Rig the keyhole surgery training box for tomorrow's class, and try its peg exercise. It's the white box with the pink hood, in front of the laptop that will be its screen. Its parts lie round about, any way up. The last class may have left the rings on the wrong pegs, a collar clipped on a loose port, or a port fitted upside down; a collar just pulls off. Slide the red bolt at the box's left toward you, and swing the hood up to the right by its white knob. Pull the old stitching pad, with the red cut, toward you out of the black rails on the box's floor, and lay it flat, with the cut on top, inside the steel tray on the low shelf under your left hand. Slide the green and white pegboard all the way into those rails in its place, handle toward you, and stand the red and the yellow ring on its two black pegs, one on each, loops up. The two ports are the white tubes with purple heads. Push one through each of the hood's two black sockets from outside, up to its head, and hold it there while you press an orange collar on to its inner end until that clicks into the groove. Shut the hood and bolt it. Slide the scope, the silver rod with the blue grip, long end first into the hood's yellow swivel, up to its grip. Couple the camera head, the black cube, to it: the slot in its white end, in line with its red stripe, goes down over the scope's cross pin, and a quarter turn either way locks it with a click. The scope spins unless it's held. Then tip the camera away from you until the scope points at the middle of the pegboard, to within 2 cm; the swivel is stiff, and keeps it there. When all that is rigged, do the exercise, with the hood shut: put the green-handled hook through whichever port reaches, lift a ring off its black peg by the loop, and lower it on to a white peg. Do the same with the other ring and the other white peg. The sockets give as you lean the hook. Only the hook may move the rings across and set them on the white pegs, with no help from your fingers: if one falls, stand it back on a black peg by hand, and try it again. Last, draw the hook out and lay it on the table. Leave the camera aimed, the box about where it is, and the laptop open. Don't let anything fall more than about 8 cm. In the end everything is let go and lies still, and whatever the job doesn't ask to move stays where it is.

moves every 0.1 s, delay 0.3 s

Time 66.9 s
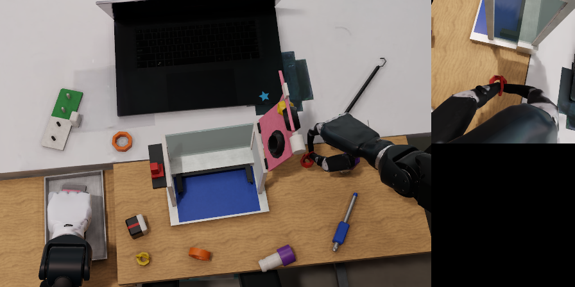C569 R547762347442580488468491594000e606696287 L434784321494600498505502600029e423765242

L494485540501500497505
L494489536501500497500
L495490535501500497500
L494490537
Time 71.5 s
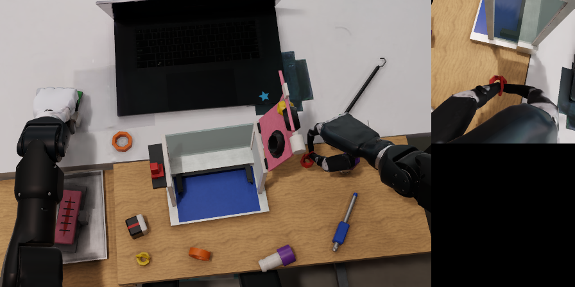C569 R547762347442580488468491594000e606696287 L427777374508600500505499600022e428735286

L499503498
L499502499
L499502499
L499502499
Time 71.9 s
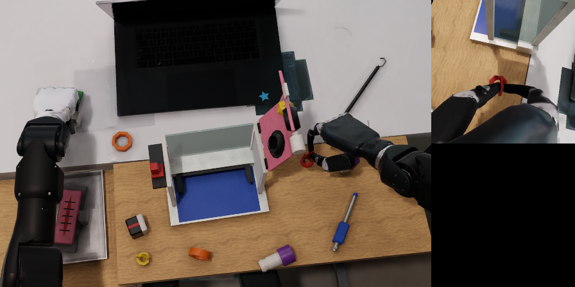C569 R547762347442580488468491594000e606696287 L427777374508600500505499600022e428735286

L499502499
L499502499
L499502499
L499502499
L499502499
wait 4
L503486491499502500490
L507471483499506499490
L510472477502509499490
L511478474504511499490
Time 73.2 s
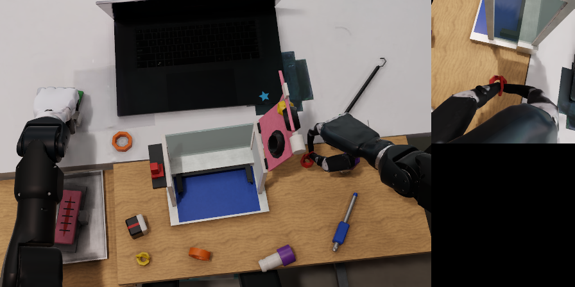C569 R547762347442580488468491594000e606696287 L427777373508600499506500600021e427736285

L514485470503513498490
L508491482502507499490
L507490482502507500490
L512488475502510499490
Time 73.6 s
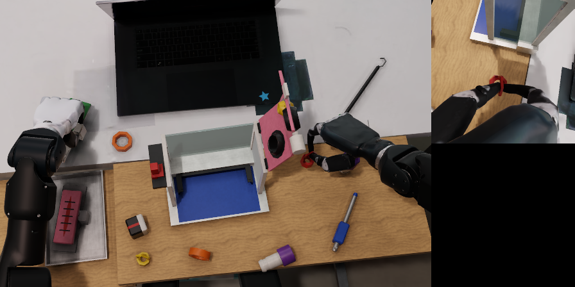C569 R547762347442580488468491594000e606696287 L432771362510599496519502598021e422742278

L515485471503512498490e476504480
L508490482502508499490e478498487
L505491481502508501490
L511489475502510499490
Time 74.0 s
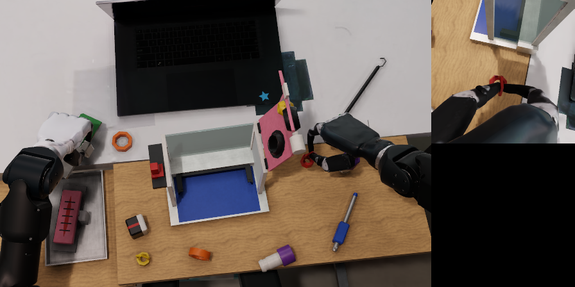C569 R547762347442580488468491594000e606696287 L437769352512599495532501595021e418746271

L515488469502512499490
L509491481502507500490e479493490
L509491482502508500490e476489490
L510490474502511500490
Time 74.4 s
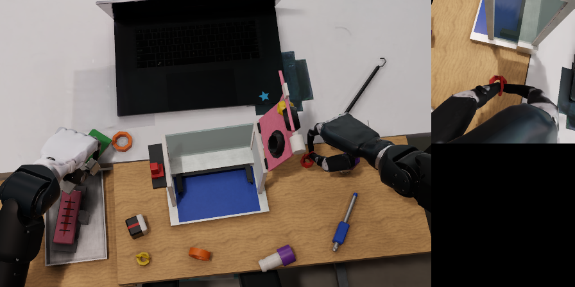C569 R547762347442580488468491594000e606696287 L441768342513599493544501590021e411747265

L514488469502513499490
L510492480501508500490e483491492
L509491481502508500490e481487493
L511489475503511501490
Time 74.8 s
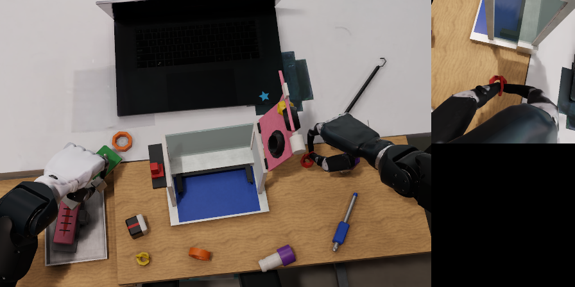C569 R547762347442580488468491594000e606696287 L445766332514599492555499584021e404745259

L515488469503513501490
L511492480502508500490
L511492480502508501490e485487495
L515491473503511501490e483484495
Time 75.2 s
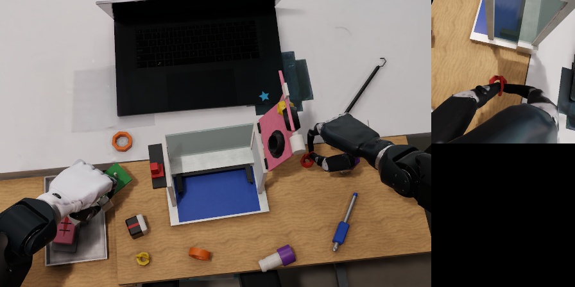C569 R547762347442580488468491594000e606696287 L449764322513599491565499576021e398743255

L517490467503514502490
L511491481502508501490
L518493486502508501490
L528493485503511501490e502493513
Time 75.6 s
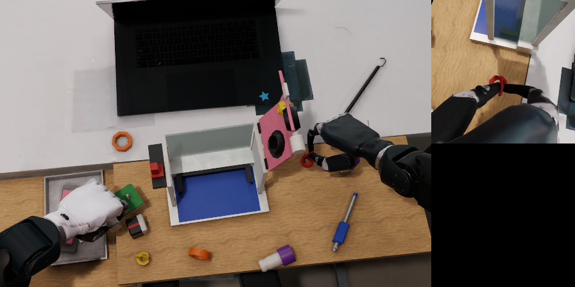C569 R547762347442580488468491594000e606696287 L454763311511599490574499567021e394740252

L535492483503514500490e504492518
L537492493504514501490
L539493503504513501490
L544493506504514500490
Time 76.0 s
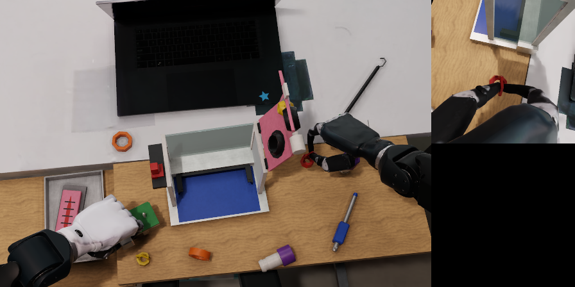C569 R547762347442580488468491594000e606696287 L461763303508599489582500557021e394739254

L528493505503509500490e512491525
L528493506503506499490e512490525
L532494508503505500490
L540493508503506500490
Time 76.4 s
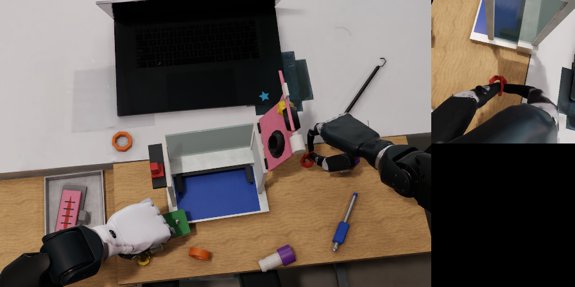C569 R547762347442580488468491594000e606696287 L475763302505599490590500543021e401740263

L529493504503505500490
L528493505502503499490e518493521
L533495507e523493523
L541495508503502499490
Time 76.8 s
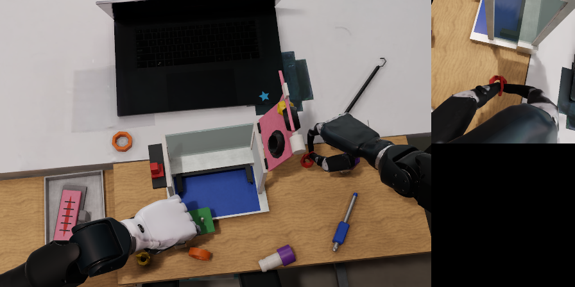C569 R547762347442580488468491594000e606696287 L486763304504599490593500537022e408739271

L529493505503502499490
L522501510
L520507517
L520509517e517496512
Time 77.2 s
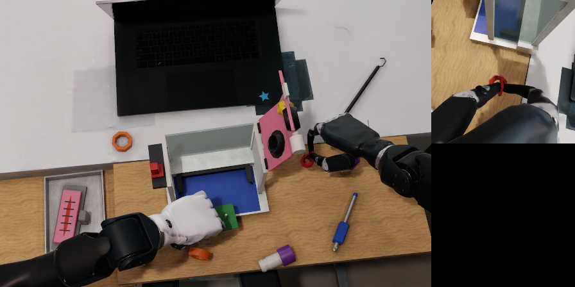C569 R547762347442580488468491594000e606696287 L497764306504599490593500536022e416739277

L516504512e512494510
L507502511
L504501511
L501502510
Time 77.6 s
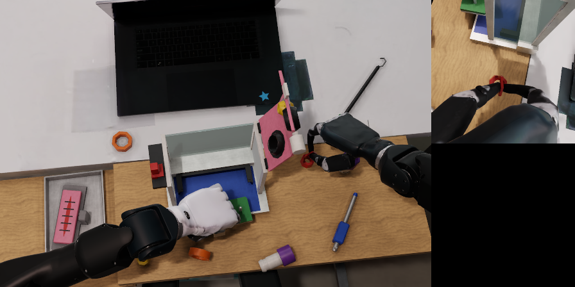C569 R547762347442580488468491594000e606696287 L503768311504599490593500537022e422740280

L502500509
L502499507
L503499506
L503498506
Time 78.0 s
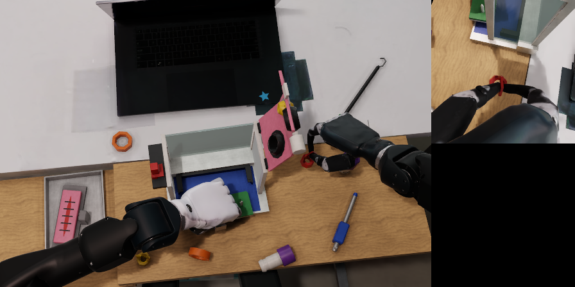C569 R547762347442580488468491594000e606696287 L503771315504599490593500537022e423739281

L503498507
L503498506
L503496504
L503495502
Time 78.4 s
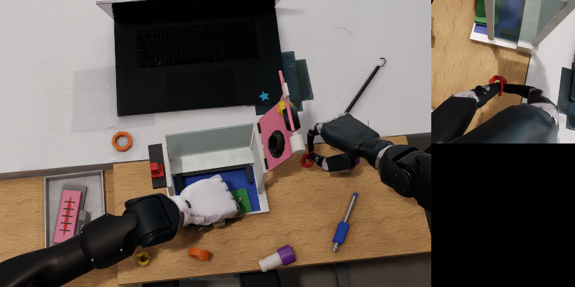C569 R547762347442580488468491594000e606696287 L502774317504599490593500537022e423739281

L503494501
L503494501
L503494502
L503494502
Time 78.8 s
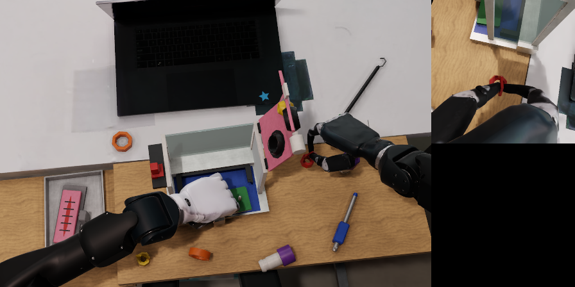C569 R547762347442580488468491594000e606696287 L503774318504599491593500537022e423739281

L503495501
L502496501
L501498500
hold
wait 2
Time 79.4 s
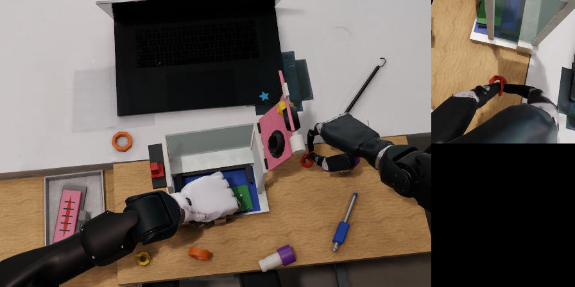C569 R547762347442580488468491594000e606696287 L503773319504600492593499536022e424739281

L500503500
L500507499500502500490
L500505504
L499502508
L500499507
L500499506
L500500507
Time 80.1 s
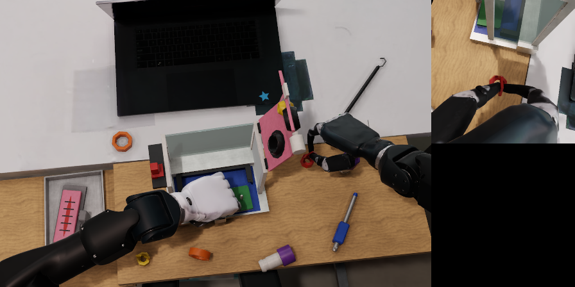C569 R547762347442580488468491594000e606696287 L503774319504600492594499534022e424739281

L500500506
L499500506
L499500507
L499500508e499489507
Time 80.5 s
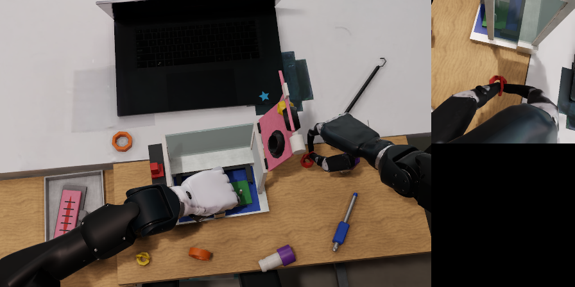C569 R547762347442580488468491594000e606696287 L503774322503600492594499534022e425737283

L499500507e498489507
L497499504
L498499502
L498500502
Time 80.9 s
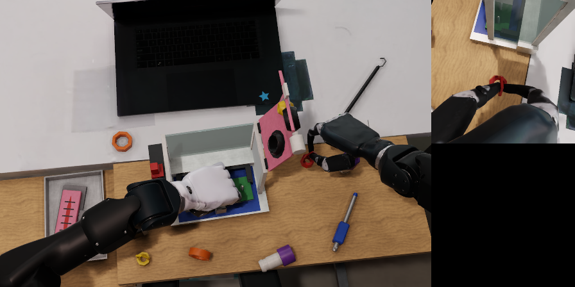C569 R547762347442580488468491594000e606696287 L503774324504600492594498533022e425736284

L498500501
hold
hold
hold
hold
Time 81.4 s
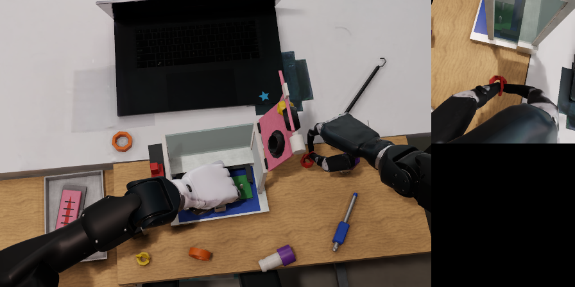C569 R547762347442580488468491594000e606696287 L503774325504600492594499533022e425734285

L499500504500501500490
L499500507500502500490
L499500508
L499500507500502500490
L499501507e500488507
L500501507e500486508
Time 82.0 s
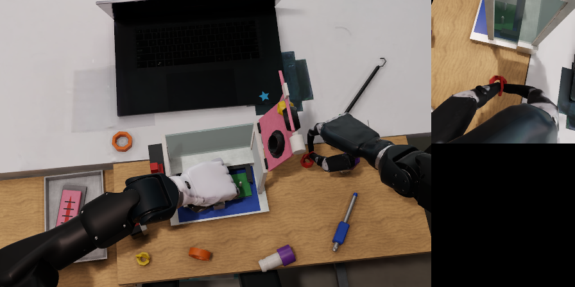C569 R547762347442580488468491594000e606696287 L503774326504600492595499532022e425733286

L499500506501502501490
L499500503
hold
hold
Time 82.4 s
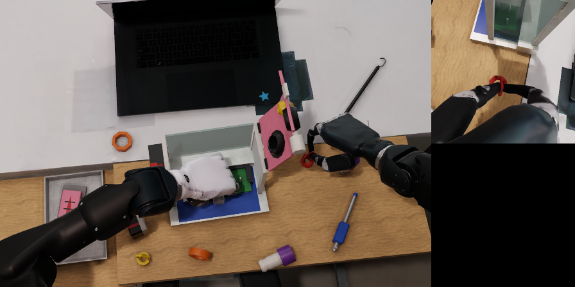C569 R547762347442580488468491594000e606696287 L502774329505600491595498531022e425730288

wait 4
L500500501500500500521
L500500501500500500521
L500500501500500500512
hold
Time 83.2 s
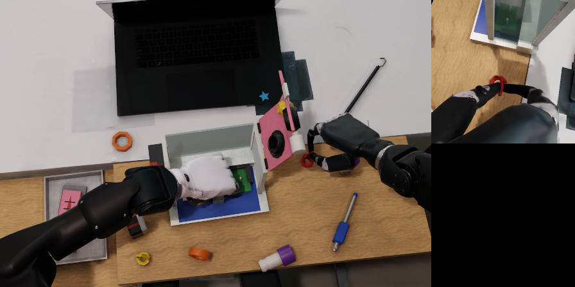C569 R547762347442580488468491594000e606696287 L502774329504600491596499529022e425729288

hold
hold
hold
R491499488 L501491497
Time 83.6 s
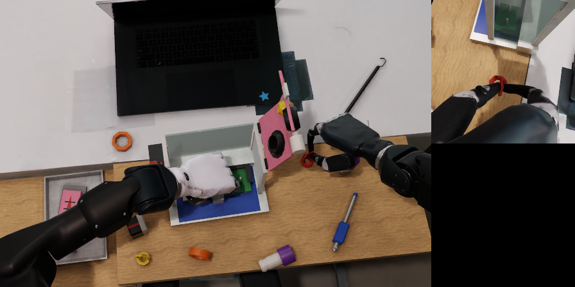C569 R547762347442580488468491594000e606696286 L502774330504600492595498530032e425729288

R483499476 L502481494
R484498477 L503481495
R486498476 L501479487501498495500
R484497474 L499477477501496491500
R485497476 L498482477501497492500
R485497477e505503495 L495489473500494493488
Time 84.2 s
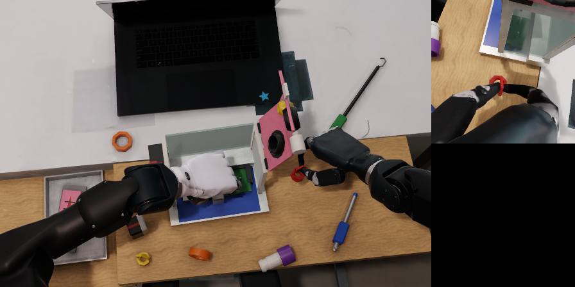C569 R541762339442580488468491594000e607695285 L503768328505600493595497530032e423728288

R484498476e505505495 L494488468501490492488e479513480
R484498476 L494490469501492493495e482513481
R483500475 L484497472500491495500
R480499475501499500500 L474500474500487496500
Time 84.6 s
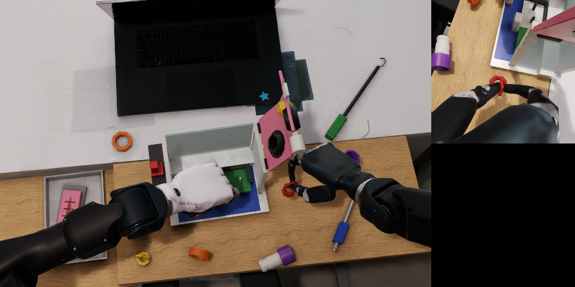C569 R536761331442581488468491594000e609694284 L502760320517599497591486539028e416730283

R481498477 L474503477500489498500
R478499478500495500500 L473506480499489501500e488524469
R475500478501494499500 L468508484499486503500e491526467
R476499481501494499500 L474508485498487501500
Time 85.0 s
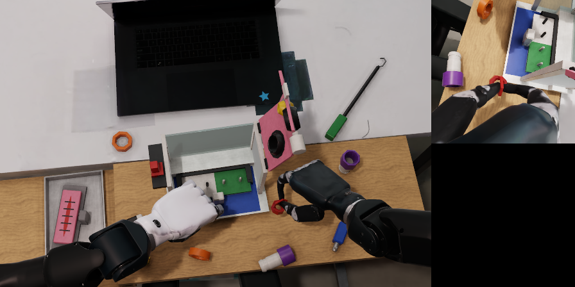C569 R530760322443581489468490594000e609696283 L496758311524597503583479552026e409735275

R473499483501493499500e479496516 L474509484498488501500
R470499486502492498500e474494520 L468508485499486503500e498527462
R471498488502492498500 L472508485498488502500
R470497498502493499500 L475509484498489502500
